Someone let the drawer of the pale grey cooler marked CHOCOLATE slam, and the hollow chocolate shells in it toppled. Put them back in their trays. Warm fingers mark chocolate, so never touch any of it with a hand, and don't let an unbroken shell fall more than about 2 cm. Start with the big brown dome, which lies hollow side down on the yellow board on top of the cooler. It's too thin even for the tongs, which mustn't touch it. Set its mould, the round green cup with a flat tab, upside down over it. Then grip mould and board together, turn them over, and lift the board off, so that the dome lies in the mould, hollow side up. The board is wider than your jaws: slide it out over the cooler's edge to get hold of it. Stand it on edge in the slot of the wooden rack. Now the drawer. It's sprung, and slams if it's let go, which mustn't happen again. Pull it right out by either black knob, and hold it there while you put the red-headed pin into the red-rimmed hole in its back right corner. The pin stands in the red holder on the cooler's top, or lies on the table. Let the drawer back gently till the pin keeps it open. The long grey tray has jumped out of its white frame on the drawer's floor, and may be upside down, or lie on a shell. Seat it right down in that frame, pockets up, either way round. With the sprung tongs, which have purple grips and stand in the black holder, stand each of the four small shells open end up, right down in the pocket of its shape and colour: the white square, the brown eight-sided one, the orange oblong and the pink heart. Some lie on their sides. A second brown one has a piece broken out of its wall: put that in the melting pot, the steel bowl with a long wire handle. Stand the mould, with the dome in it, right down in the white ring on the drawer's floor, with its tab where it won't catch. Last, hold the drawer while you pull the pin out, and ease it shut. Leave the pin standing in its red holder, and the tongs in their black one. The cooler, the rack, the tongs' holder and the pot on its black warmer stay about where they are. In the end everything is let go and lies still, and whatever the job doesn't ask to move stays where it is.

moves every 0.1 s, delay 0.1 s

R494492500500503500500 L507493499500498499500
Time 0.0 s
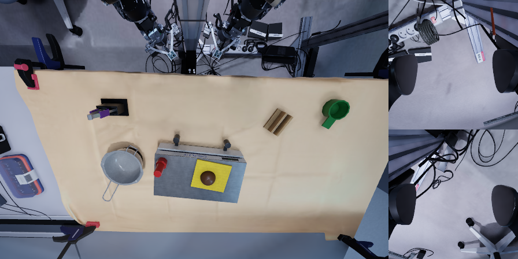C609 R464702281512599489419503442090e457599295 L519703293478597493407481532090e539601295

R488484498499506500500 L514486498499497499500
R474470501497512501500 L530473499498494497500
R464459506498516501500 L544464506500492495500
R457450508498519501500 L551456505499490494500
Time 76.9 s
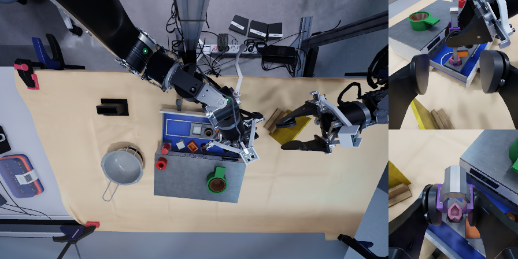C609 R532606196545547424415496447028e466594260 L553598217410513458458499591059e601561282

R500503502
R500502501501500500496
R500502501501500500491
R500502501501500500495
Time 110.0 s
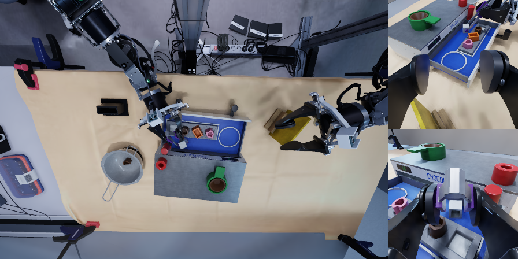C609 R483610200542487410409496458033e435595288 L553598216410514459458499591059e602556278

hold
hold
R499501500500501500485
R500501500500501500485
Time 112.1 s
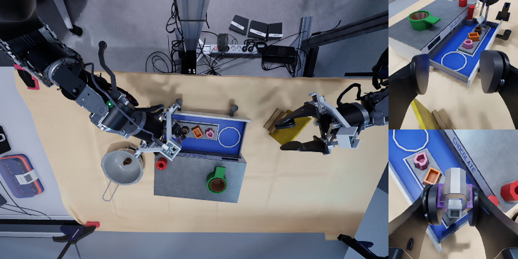C609 R487602203553564444443478421028e421581262 L553598216410514459458499591059e602556278

R514502494514485518490
R514503494514486519490
R515502495514486518490
R516503496515485518490
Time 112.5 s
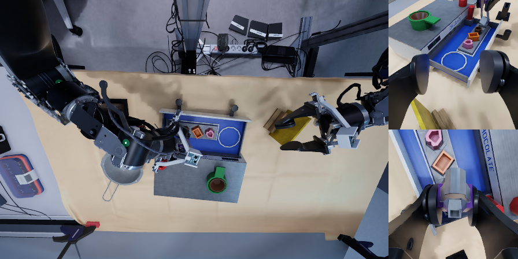C609 R491606203540587472466486407028e429575244 L553598216410514459458499591059e602556278

R515503496514486517490e530469459
R515503497513487516490e531467462
R509505494509489513490
R508508495506492510490
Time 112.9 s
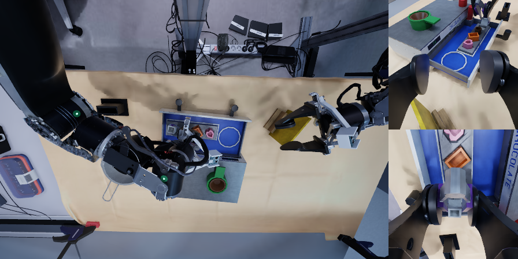C609 R495609203520598498486500401028e440567231 L553598216410514459458499591059e602556278

R506512499504496505490
R505513500e505492494
R503507500e499492495
R499501498
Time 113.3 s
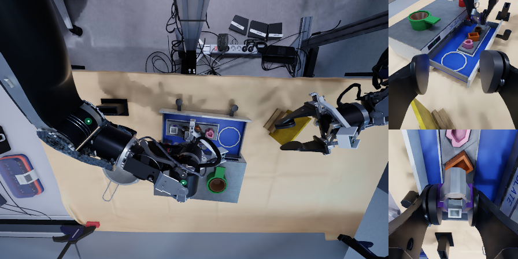C609 R497614203514599504493505400028e446564227 L553598216410514459458499591059e602556278

R500498497
hold
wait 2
R497498500
R494498499498500500490
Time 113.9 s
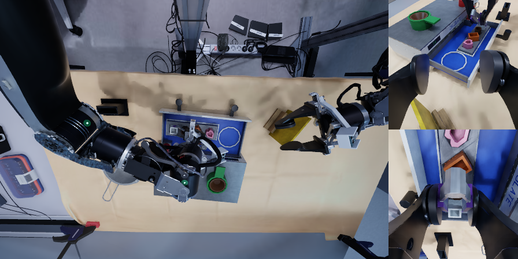C609 R497614203513599503492505400028e446563227 L553598216410514459458499591059e602556278

R494498499
R498499499
hold
hold
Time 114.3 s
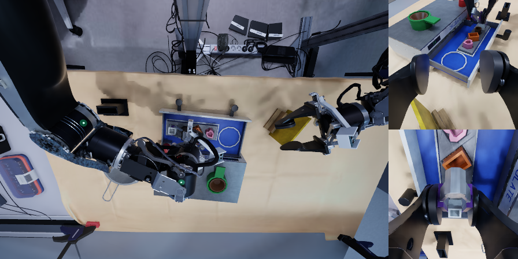C609 R496614203513599502492503400028e444563227 L553598216410514459458499591059e602556278

R499502500499499499505
R498504501498499497500
R496505502498499497508
R496506503499499497500
R497504502
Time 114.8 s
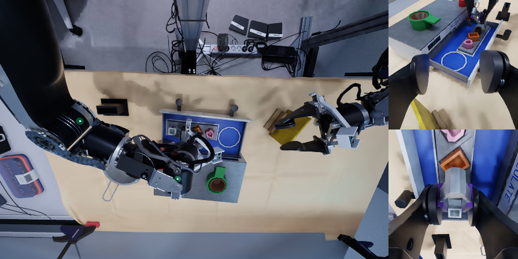C609 R495615202517599500493501400028e442563228 L553598216410514459458499591059e602556278

R498502501
R499501500
hold
hold
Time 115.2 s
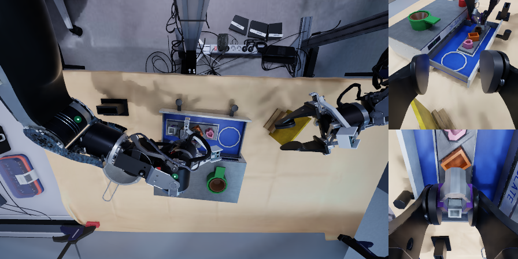C609 R495615203518598500493501400028e441564229 L553598216410514459458499591059e602556278

R502496501501500501500
R504492501501500502500
R505496501
R506500499
R503504500
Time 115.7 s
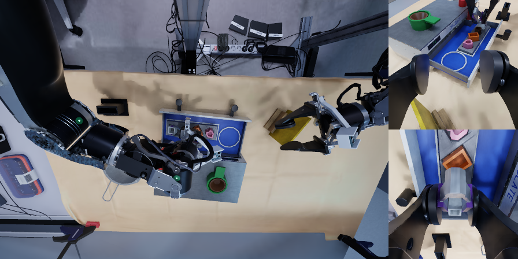C609 R495614203516599501494502400028e442563228 L553598216410514459458499591059e602556278

R502505500
R502504501
R502502502
R502501502
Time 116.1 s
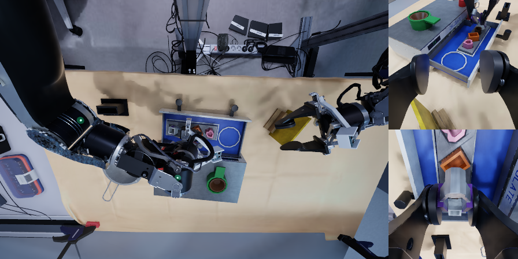C609 R495615202516599500493501400028e443564228 L553598216410514459458499591059e602556278

R502501501
R502501501
R502501501
R501501501
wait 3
R501499501501500504500
R501498501501501507500
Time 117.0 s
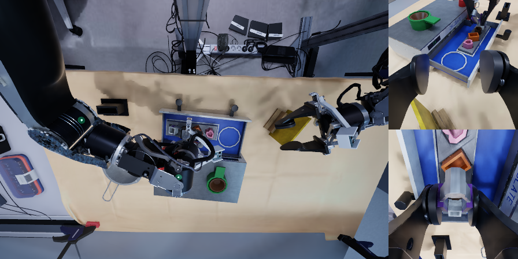C609 R496616203515599501493502400028e443564228 L553598216410514459458499591059e602556278

R503496501501500507500
R503495499501500506500
R502498499500500503500
R501501498
